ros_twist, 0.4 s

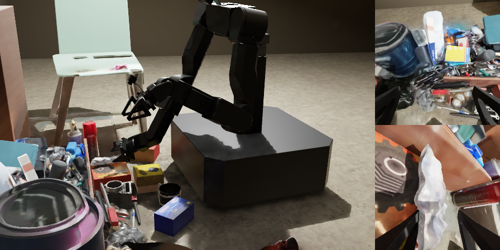R 607 -152 119, 75 -44 -50, 2 -73 68, 52. L 606 281 460, 84 10 -53, 2 -99 -15, 99. Base. Camera 836 1656 926, -29 -89 -34, -95 31 0

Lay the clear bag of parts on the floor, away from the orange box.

right_twist: {linear: {x: 0.032, y: -0.043, z: 0.001}, angular: {x: 0.17, y: 0.07, z: 0.02}}
right_gripper: {position: 0.046}
left_twist: {linear: {x: 0.002, y: 0.001, z: 0.001}, angular: {x: 0.00, y: -0.02, z: 0.00}}
left_gripper: {position: 0.099}
cmd_vel: {linear: {x: 0.000, y: 0.000}, angular: {z: 0.002}}
